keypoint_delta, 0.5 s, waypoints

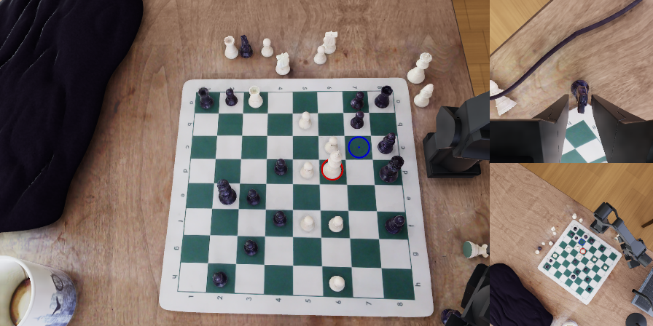R 212 538 11, 0 100 0, -59 0 -81, 22. Camera 578, -8 93 37, 100 8 0

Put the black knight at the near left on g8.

R499508499488501484514501520
